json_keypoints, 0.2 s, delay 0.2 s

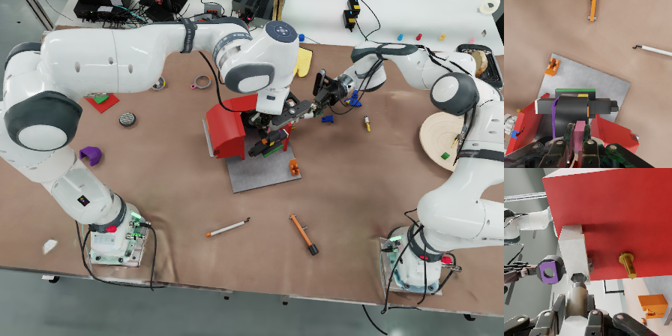R 430 -138 169, -75 66 5, -7 0 -100, 24. L 254 18 322, 1 3 -100, -64 76 2, 10. Camera -283 28 1110, 44 3 -90, 9 -100 1
{"right": {"points": [520.0, -217.8, 162.9, 431.9, -138.1, 190.8, 428.9, -138.3, 146.7]}, "left": {"points": [252.2, 14.7, 442.3, 243.8, 29.8, 322.6, 263.3, 6.6, 322.1]}}

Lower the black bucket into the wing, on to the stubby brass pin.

{"right": {"points": [520.0, -217.8, 162.9, 431.1, -138.1, 178.9, 429.7, -138.2, 158.6]}, "left": {"points": [250.3, 15.2, 418.7, 246.6, 24.3, 298.7, 259.0, 8.1, 298.8]}}
